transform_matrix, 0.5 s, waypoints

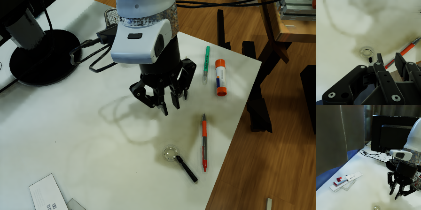R 583 -390 100, 27 21 -94, -56 83 2, 27. Camera 811 -398 544, -46 -4 -89, -8 100 0
matrix: -0.784 -0.557 0.275 0.583 -0.516 0.830 0.210 -0.390 -0.345 0.023 -0.938 0.100; gripper: 0.027

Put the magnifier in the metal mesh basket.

matrix: -0.548 -0.643 0.535 0.673 -0.464 0.766 0.445 -0.358 -0.696 -0.005 -0.718 0.075
